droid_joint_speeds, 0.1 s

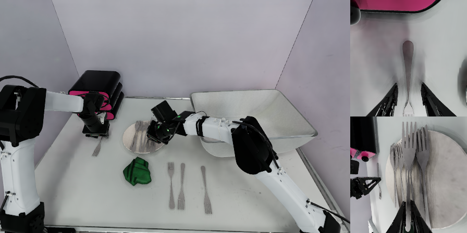R joints 51 150 128 -26 -5 62, 403 121 50, 35 58 -74, -4 -78 -63, 7. L joints -7 120 79 -34 -2 -8, 432 352 14, 25 -1 -97, 1 -100 1, 42. Camera -166 4 677, 75 1 -66, 3 -100 2

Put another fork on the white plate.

[0.00, 0.00, 0.00, 0.00, 0.00, 0.00, 0.78, 0.00, -0.09, 0.08, -0.17, 0.00, 0.00, 0.54]
